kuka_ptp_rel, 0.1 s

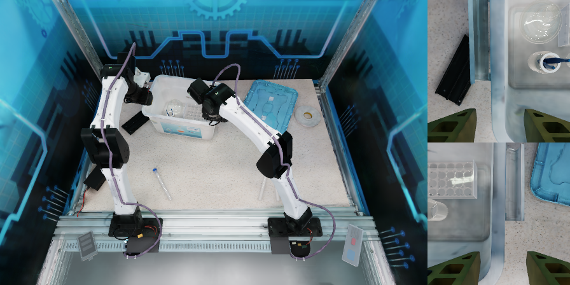R joints 45 129 136 -80 25 50, 397 -10 201, 48 -10 -87, -16 -99 3, 34. L joints 1 118 121 -74 4 11, 467 298 201, 33 -6 -94, -18 -98 0, 35. Camera -165 2 959, 50 0 -87, 0 -100 0

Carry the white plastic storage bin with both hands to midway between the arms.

R: PTP_REL {A1 -0.01, A2 0.10, A3 0.00, A4 0.00, A5 0.02, A6 -0.03}
R: GRIP(33.7)
L: GRIP(34.6)
